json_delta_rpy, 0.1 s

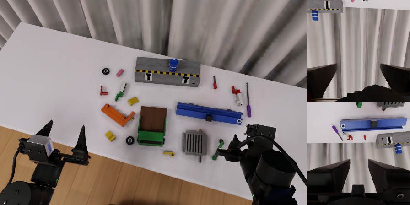R 325 -216 188, 78 4 -63, -1 100 5, 33. L 249 258 244, 99 3 -10, -3 100 -1, 84. Camera 149 6 763, 38 7 -92, 20 -98 0

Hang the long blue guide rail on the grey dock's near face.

{"right": {"position": {"x": 14.8, "y": 8.8, "z": -13.3}, "rotation": {"roll": -0.3, "pitch": 7.6, "yaw": 0.6}, "grip": 0.38}}
